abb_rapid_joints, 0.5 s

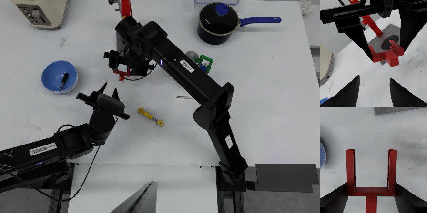R joints 44 131 134 -71 -17 48, 340 97 100, 0 48 -88, -1 -88 -48, 58. L joints -58 60 25 9 -52 15, 260 129 130, 95 -8 -29, -24 -79 -57, 35. Camera -10 -33 769, 31 -1 -95, 1 -100 1
T_ROB_R: MoveAbsJ [44.2,130.9,133.5,-70.7,-17.1,47.6], vmax, fine, tool0;
T_ROB_R: g_MoveTo 57.6;
T_ROB_L: MoveAbsJ [-58.3,60.2,25.1,9.1,-51.9,15.5], vmax, fine, tool0;
T_ROB_L: g_MoveTo 34.9;

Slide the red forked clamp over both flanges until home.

T_ROB_R: MoveAbsJ [44.1,130.9,134.7,-71.1,-17.7,48.1], vmax, fine, tool0;
T_ROB_R: g_MoveTo 16.7;
T_ROB_L: MoveAbsJ [-60.7,87.1,26.5,44.5,-65.5,14.4], vmax, fine, tool0;
T_ROB_L: g_MoveTo 33.7;
